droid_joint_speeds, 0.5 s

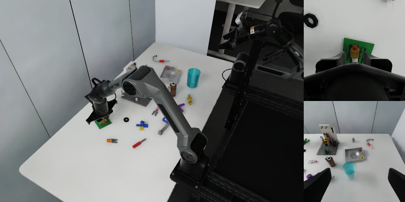R joints 4 1 -29 0 63 -1, 111 -298 295, 85 5 -52, 6 -100 0, 100. L joints -1 132 -85 -18 37 25, 469 242 41, 21 -19 -96, 25 96 -13, 35. Camera -106 758 851, 37 -63 -69, -86 -51 0

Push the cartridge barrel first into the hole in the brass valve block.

[0.00, 0.00, 0.00, 0.00, 0.00, 0.00, 0.00, -0.01, 0.07, -0.01, -0.02, -0.06, 0.02, 0.66]
